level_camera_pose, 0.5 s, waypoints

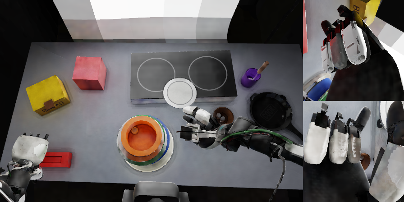R 93 765 241, -31 24 92, -4 -97 24, 31, tips 44 100 67, 46 42 73, 26 75 5, 39 74 -10, 51 73 -28. L -420 805 101, -1 100 0, 1 0 100, 76, tips 14 -123 79, 16 -22 82, 18 -73 13, 35 -73 3, 51 -72 -7. Camera 870, -3 93 36, 100 4 0
R523691310469524592496403524031t500500500i500500500m500500500r500500500l500500500 L395701275499600500501500600076t500500500i500500500m500500500r500500500l500500500

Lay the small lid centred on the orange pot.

R526699314466516593495401515028 L395701275499600500501500600081t500501500
